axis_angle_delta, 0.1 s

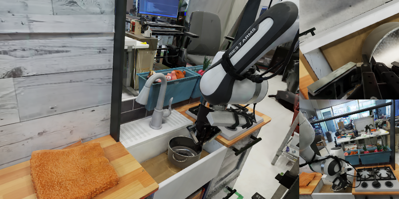R 619 -118 80, -2 9 -100, 35 93 7, 6. Camera 314 394 519, 69 -57 -44, -58 -80 13

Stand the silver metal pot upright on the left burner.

position: -0.3 -0.1 4.4; rotation: 0.49 -0.87 -0.09 1.8; gripper: 0.0
